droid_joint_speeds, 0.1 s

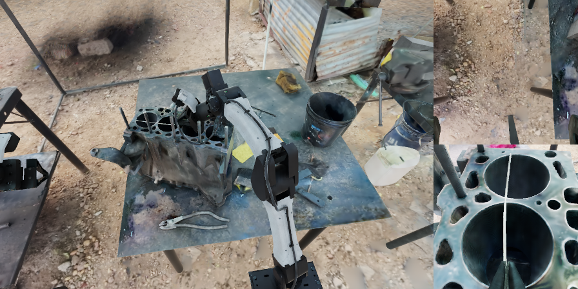R joints 17 125 127 -53 -47 -41, 472 -34 252, 19 83 -53, 97 -23 -1, 2. L joints 13 76 99 -83 7 11, 275 353 309, 50 -1 -87, 0 -100 1, 98. Camera -90 -86 799, 63 -9 -77, -14 -99 0

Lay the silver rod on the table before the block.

[-0.01, 0.01, 0.06, -0.04, -0.03, -0.01, 1.00, 0.00, 0.00, 0.00, 0.00, 0.00, 0.00, 0.00]
